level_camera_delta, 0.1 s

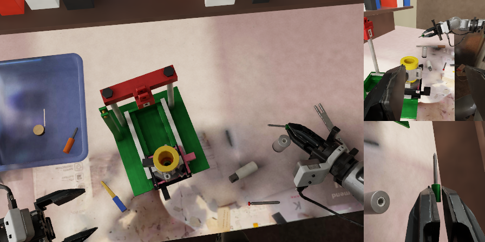R 217 776 204, -67 30 68, 7 -89 46, 9. L -158 680 40, 93 2 38, 38 -7 -92, 60. Camera 899, 0 96 27, 100 0 0

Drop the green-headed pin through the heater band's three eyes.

R469488490518475486491 L501507487499488518501
